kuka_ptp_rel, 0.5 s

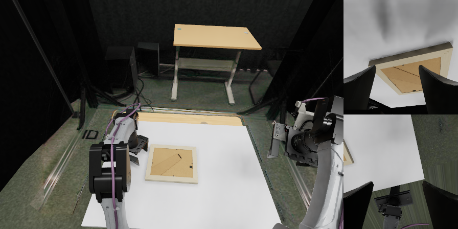R joints -26 85 111 -88 -6 -9, 254 -310 307, 47 -12 -87, -26 -97 -1, 87. L joints 5 116 92 -65 -1 -65, 375 202 66, 3 2 -100, 94 -33 2, 77. Camera -57 63 796, 70 0 -71, 4 -100 3

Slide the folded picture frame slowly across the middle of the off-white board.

L: PTP_REL {A1 2.57, A2 3.43, A3 -5.81, A4 7.84, A5 3.04, A6 -6.59}
L: GRIP(80.3)
